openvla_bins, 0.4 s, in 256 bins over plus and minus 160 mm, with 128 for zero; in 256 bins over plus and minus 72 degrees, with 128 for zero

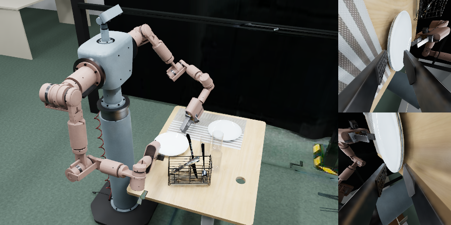R -65 204 1608, 19 -11 98, -30 94 16, 31. L 83 99 1760, -51 81 -29, -30 -49 -82, 30. Camera 1123, 0 -83 -56

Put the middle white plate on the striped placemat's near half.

128 131 129 128 128 128 93 128 131 129 128 128 128 95
